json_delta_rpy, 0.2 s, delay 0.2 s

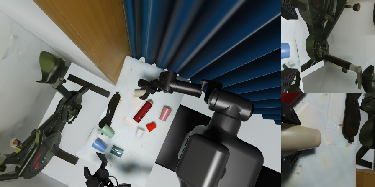R 360 -201 41, 34 37 -86, 32 -91 -26, 64. L 475 333 229, 78 -24 -58, -28 -96 2, 108. Camera 304 -66 1315, 5 -10 -99, -91 -42 0

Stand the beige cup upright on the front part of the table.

{"right": {"position": {"x": -6.3, "y": 18.2, "z": 38.0}, "rotation": {"roll": -0.3, "pitch": -4.4, "yaw": 10.5}, "grip": 0.21}}
